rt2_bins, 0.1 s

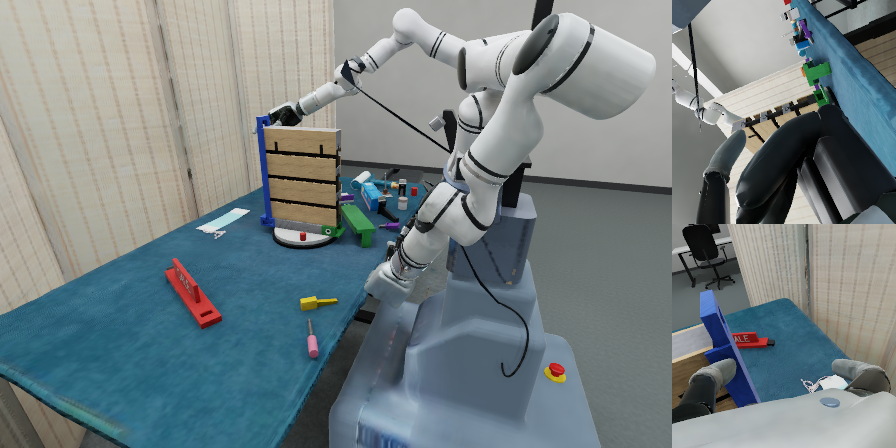R 640 -67 314, 31 88 -37, 92 -38 -14, 85, tips -5 74 141, -13 147 153, -15 87 76, -34 79 72, -51 80 66. L 155 241 104, 42 -91 5, 36 11 -93, 72, tips 5 78 138, 19 142 152, 21 87 84, 37 78 73, 54 80 67. Camera 1 906 486, 34 -85 -40, -93 -37 -1

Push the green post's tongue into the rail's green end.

0 128 132 128 128 128 128 30 128 128 128 128 128 128 128 128 128 128 128 128 128 128 128 128 128 128 128 128 128 65 128 128 128 128 128 128 128 128 128 128 128 128 128 128 128
